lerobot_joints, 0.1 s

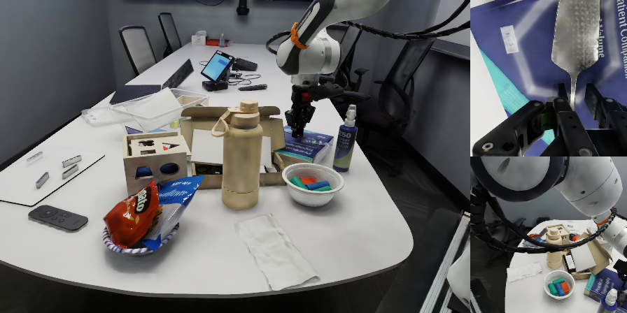R joints -23 42 -7 -95 8 138 -28, 596 -338 58, 0 0 -100, 12 99 0, 26. Camera 71 569 457, 60 -67 -44, -73 -68 3
{"j1.pos": -23.2, "j2.pos": 42.2, "j3.pos": -7.2, "j4.pos": -94.7, "j5.pos": 8.0, "j6.pos": 137.7, "j7.pos": -28.3, "grip.pos": 30}

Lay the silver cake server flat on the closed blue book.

{"j1.pos": -22.7, "j2.pos": 40.8, "j3.pos": -7.8, "j4.pos": -95.3, "j5.pos": 7.5, "j6.pos": 136.7, "j7.pos": -27.8, "grip.pos": 30}
